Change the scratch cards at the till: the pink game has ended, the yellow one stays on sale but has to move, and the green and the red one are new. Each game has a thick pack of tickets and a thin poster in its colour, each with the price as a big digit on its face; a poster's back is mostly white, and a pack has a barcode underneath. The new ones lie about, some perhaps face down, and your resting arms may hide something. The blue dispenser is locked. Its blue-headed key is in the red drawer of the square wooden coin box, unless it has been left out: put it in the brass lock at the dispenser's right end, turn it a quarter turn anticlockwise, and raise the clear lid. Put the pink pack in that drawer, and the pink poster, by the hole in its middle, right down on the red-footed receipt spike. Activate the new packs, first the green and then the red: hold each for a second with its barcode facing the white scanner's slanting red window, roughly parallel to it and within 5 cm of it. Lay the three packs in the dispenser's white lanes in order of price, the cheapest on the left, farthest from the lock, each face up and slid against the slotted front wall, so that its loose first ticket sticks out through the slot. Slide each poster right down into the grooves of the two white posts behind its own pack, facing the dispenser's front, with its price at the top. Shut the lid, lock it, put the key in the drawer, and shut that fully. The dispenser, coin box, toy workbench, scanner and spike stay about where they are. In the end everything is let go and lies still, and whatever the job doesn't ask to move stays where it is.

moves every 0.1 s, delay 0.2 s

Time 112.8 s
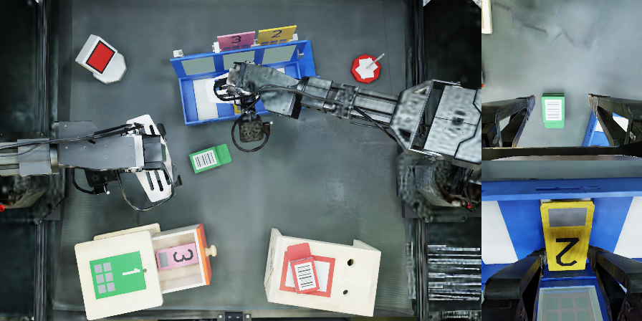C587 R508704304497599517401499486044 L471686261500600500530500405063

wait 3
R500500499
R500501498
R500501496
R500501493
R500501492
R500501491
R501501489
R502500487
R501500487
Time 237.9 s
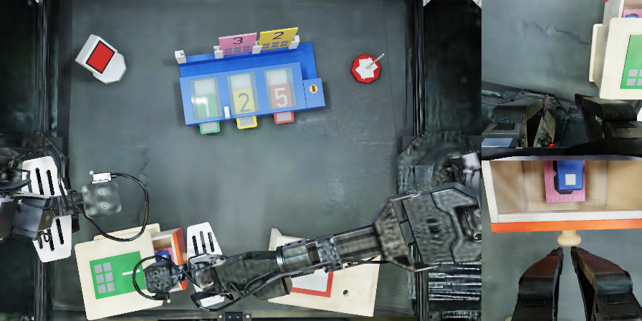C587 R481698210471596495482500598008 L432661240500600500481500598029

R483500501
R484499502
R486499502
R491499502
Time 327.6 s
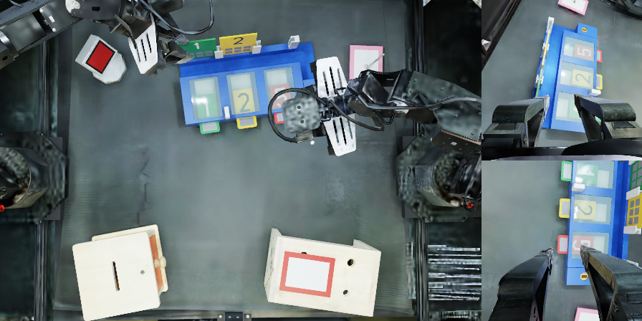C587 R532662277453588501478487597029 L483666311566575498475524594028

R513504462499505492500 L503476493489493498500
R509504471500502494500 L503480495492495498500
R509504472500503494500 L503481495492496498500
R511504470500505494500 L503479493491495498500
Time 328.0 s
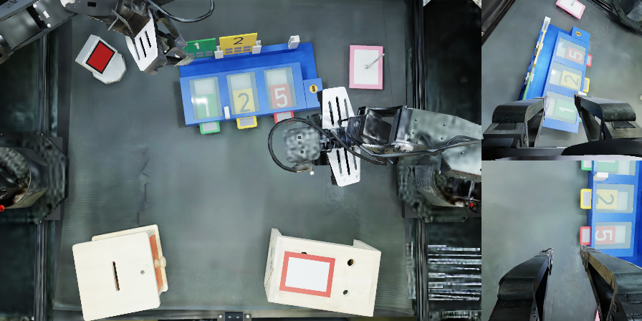C587 R535663265460592502483490598029 L483662308567574493468536588028

R513504462499505493500 L503477491489494498500
R509503471500502494500 L503481494493495498500
R509503473500503494500 L503481494492496499500
R510503470500505494500 L504480492491495499500
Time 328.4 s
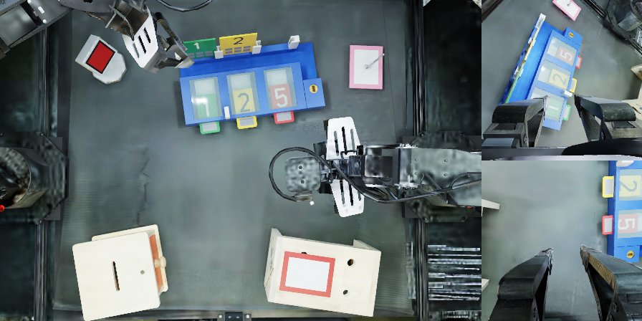C587 R539664254467594502488493599029 L484658304567573488463547580028

R510502462500505493500 L504479490489494499500
R505501471500503495500 L504482493492496499500
R505501472500503495500 L504483492492496499500
R505501470500505495500 L504482491491495499500
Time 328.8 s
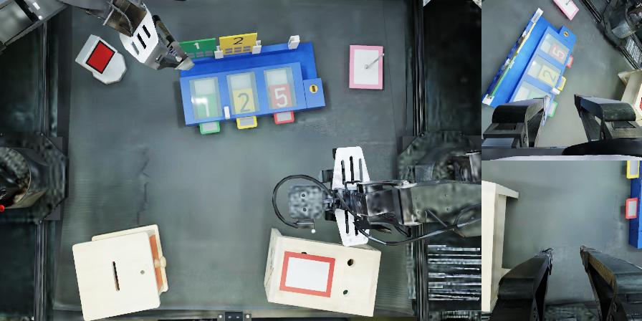C587 R544665242476597503496496600029 L484654301567572483456557569028

R507501462500505493500 L504481489489495500500
R505500471500503495500 L504483492492497499500
R505501472500503495500 L504483491492497499500
R505501469499505495500 L504483490491495500500
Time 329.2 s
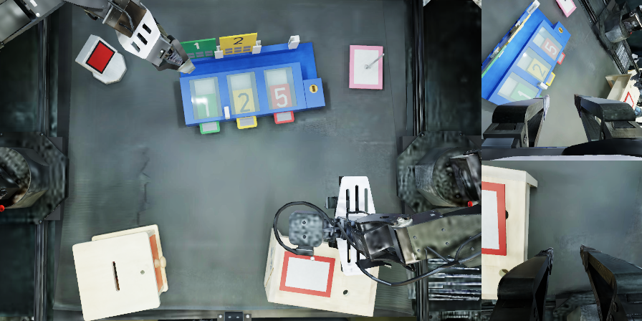C587 R548665231483599503502497600029 L485651298567571478451565558028

R508501461499505494500 L504482488489495500500
R506501470500503495500 L504484491493497499500
R505501471500503495500 L503484492492496500500
R506502468499505495500 L504483491490495500500
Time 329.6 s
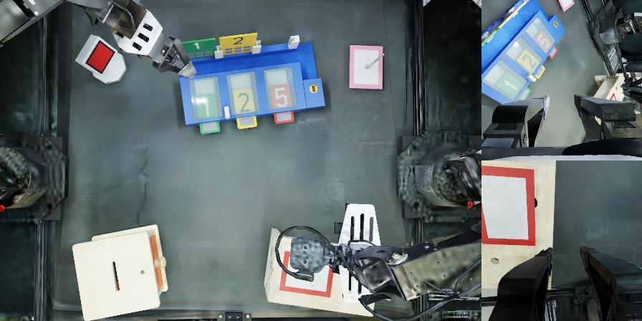C587 R551666220491600502508499600029 L486648294567569473446570546028

R508502461499505494500 L504482487488495500500
R505501471499503496500 L503485491493497500500
R504507476500502496500 L503484489490496501500
R503512476500504496500 L504482485486494502500
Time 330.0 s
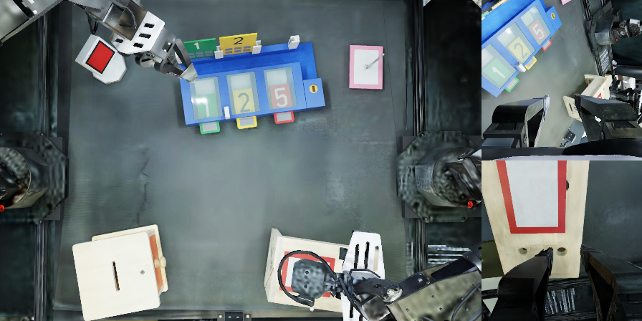C587 R554667209497600501512500599029 L486645291567567469442574534028

R502515481500503498500 L505481481482492503500
R500513487 L505481480481492504500
R498508496 L505481480481492504500
R499506500 L504482480482493504500
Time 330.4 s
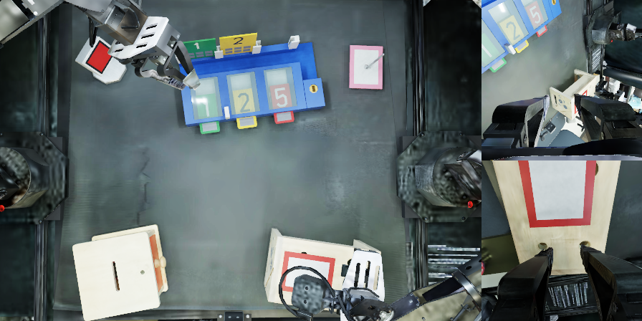C587 R555670203500600500516500599029 L487642286567564462435575511028

R500505501 L504484480481493505500
R500504501 L504484480481493505500
R500503501 L504487479481493506500
R500502501 L503489479481493506500
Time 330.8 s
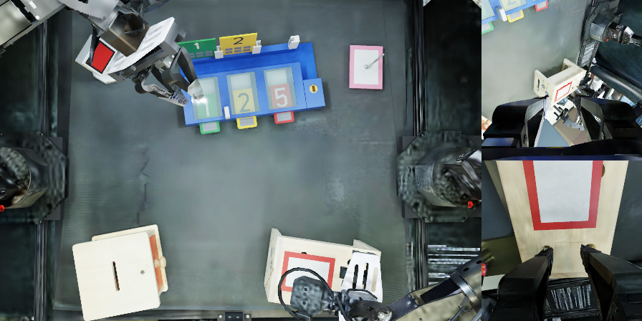C587 R555672203500600500517500599029 L489637279566558453429568483028

L502492478480493507500
L502493478480493508500
L502495479480493509500
L502496479480494509500
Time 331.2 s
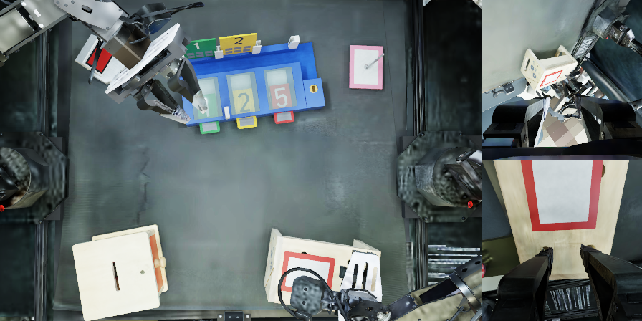C587 R555672203500600500517500599029 L490635273566553447426556463028

L502497478480494509500
L503497478480494509500
L502498478480494510500
L503499478480494510500
